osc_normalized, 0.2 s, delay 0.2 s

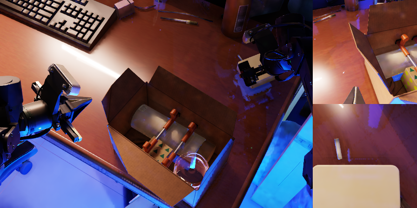R 611 -233 34, 43 23 -87, 44 -90 -2, 78. L 423 178 169, 57 -70 -43, -77 -64 1, 0. Camera -5 6 874, 52 3 -86, 2 -100 -2

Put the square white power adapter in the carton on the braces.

[0.003, 0.000, 0.012, 0.000, -0.002, -0.010, 0.15, -0.003, -0.006, 0.006, -0.004, -0.006, -0.010, 1.00]
